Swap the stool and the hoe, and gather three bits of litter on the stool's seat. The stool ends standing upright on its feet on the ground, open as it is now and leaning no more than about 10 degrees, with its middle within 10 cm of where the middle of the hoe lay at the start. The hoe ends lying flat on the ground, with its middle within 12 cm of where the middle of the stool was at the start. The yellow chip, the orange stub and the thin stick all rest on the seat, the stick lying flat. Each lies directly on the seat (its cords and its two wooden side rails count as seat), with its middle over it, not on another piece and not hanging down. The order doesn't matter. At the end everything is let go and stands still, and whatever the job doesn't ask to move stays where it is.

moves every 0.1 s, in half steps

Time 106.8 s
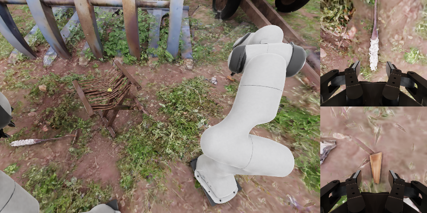C557 R650687449491598517589500546051e592578349 L305660316479598498512500401050e408544267

R496554520
R498540520
R498532520
R497530519
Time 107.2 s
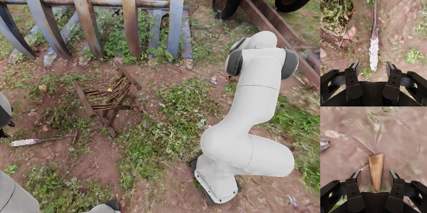C557 R649693451492598517588500547051e592583351 L305660316479598498512500401050e408544267

R497524517
R498522515504502505500
R498520515504504505500
R498520515504504505500
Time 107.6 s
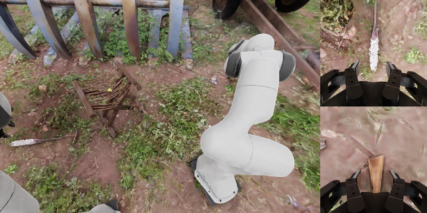C557 R649696452492598516588500547051e593586351 L305660316479598498512500401050e408544267

R498522515504504505500
R497524514504504505500
R498518512504504505500
R498512512504504505500
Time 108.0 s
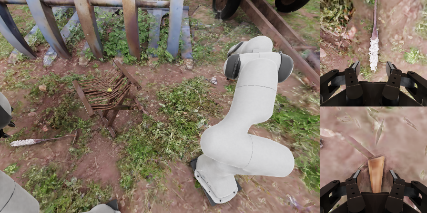C557 R649699452492598516588500548051e593588352 L305660316479598498512500401050e408544267

R500506512504504505500
R500504512504504505500
R499502511504504505500
R497504510504504505500
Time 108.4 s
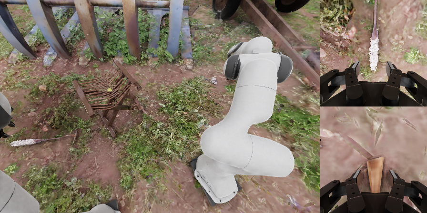C557 R649699452492598517588499548051e593589352 L305660316479598498512500401050e408544267

R498504508504504505500
R496504507503504504460
R498502503501504503460
R498502503502502501460
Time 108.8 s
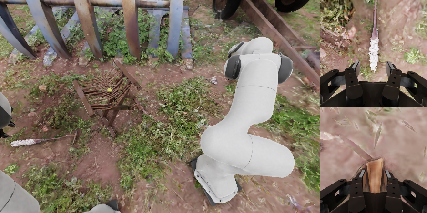C557 R649699453490598518588501547030e594589352 L305660316479598498512500401050e408544267

R498500499502502501466
R497500496500502500475
R497500496500502500475
R497500496500502500475
R497500496
R497500496
R497500496
R496500495
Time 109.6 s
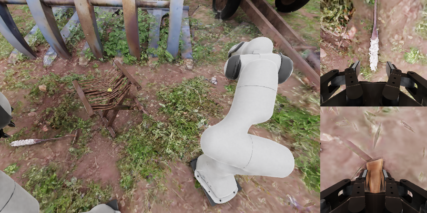C557 R649699454490598518589500546026e594589352 L305660316479598498512500401050e408544267

R496500495
R496500495
R496500495
R496500495
R496500495
R496500495
R496500495
R496500495
R496472495
R497442494
R486398492
R476358486
R444342473
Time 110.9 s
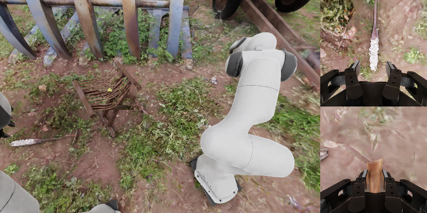C557 R648688456490597521589499545026e592583350 L305660316479598498512500401050e408544267

R417342456493496501490
R427388450491496500490
R423422441491496500490
R426450436489496499490
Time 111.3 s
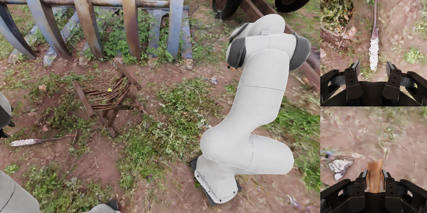C557 R636671455488597522589500546026e585568346 L305660316479598498512500401050e408544267

R426460436490498497490
R445466447491498495490
R440460448492498493490
R437454449494496494490
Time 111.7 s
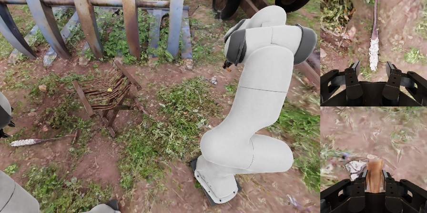C557 R625668451487597521588501547026e580560343 L305660316479598498512500401050e408544267

R428450449494496494490e465426448
R442456452494496494490
R438454452494498494490
R433454452496496495490
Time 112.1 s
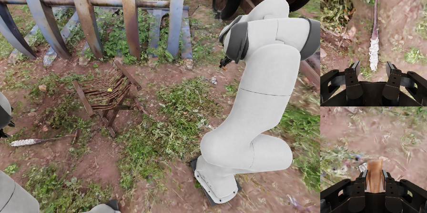C557 R615664447488597520588501547026e575553338 L305660317479598498512500401050e408544267

R424452451496496495490
R437460456496496495490
R434458454496496495490
R432456453496496495490
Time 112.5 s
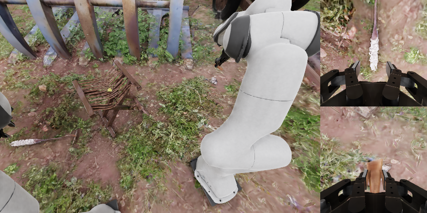C557 R604659444488597520588501548026e571547333 L305660317479598498512500401050e408544267

R427452450496496495490
R442458456496498495490
R440456455497498496490
R438456454498496495490
